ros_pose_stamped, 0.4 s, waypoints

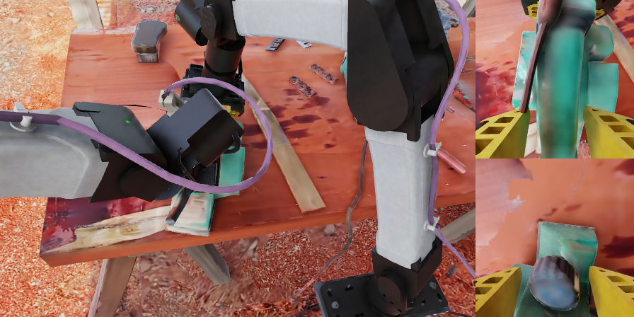R 391 -82 65, 16 9 -98, -18 -98 -12, 67. L 234 -24 107, 60 -22 -77, -27 -96 7, 51. Camera -81 2 556, 56 -19 -80, -19 -98 10
right_pose: {position: {x: 0.3908, y: -0.0815, z: 0.0650}, orientation: {x: -0.991, y: 0.094, z: -0.077, w: 0.055}}
right_gripper: {position: 0.0668}
left_pose: {position: {x: 0.2337, y: -0.0242, z: 0.1070}, orientation: {x: 0.933, y: -0.118, z: 0.331, w: 0.078}}
left_gripper: {position: 0.0510}

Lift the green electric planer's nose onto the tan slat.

right_pose: {position: {x: 0.3910, y: -0.0823, z: 0.0654}, orientation: {x: -0.991, y: 0.090, z: -0.082, w: 0.048}}
right_gripper: {position: 0.0000}
left_pose: {position: {x: 0.2343, y: -0.0244, z: 0.1077}, orientation: {x: 0.932, y: -0.116, z: 0.334, w: 0.080}}
left_gripper: {position: 0.0000}
